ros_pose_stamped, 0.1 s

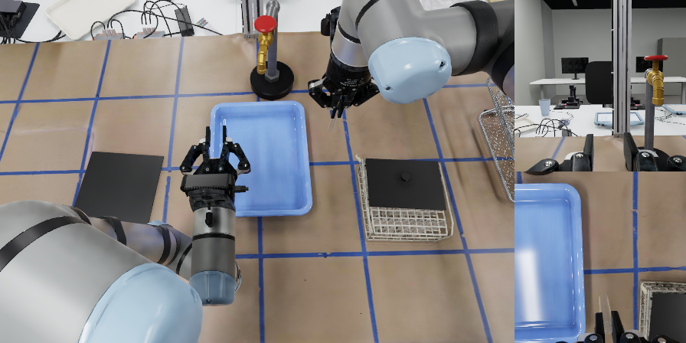R 558 -166 241, 0 0 -100, 0 -100 0, 10. L 524 77 227, 100 1 -1, 1 -100 0, 30. Camera 176 -17 806, 41 2 -91, -2 -100 -3
right_pose: {position: {x: 0.5575, y: -0.1662, z: 0.2413}, orientation: {x: 1.000, y: 0.001, z: -0.001, w: 0.000}}
right_gripper: {position: 0.0104}
left_pose: {position: {x: 0.5236, y: 0.0774, z: 0.2269}, orientation: {x: -0.709, y: -0.004, z: -0.705, w: 0.003}}
left_gripper: {position: 0.0304}

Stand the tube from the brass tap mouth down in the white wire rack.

right_pose: {position: {x: 0.4818, y: -0.2537, z: 0.2355}, orientation: {x: 1.000, y: -0.013, z: -0.001, w: 0.000}}
right_gripper: {position: 0.0000}
left_pose: {position: {x: 0.5226, y: 0.0845, z: 0.2309}, orientation: {x: -0.708, y: -0.004, z: -0.706, w: 0.003}}
left_gripper: {position: 0.0303}
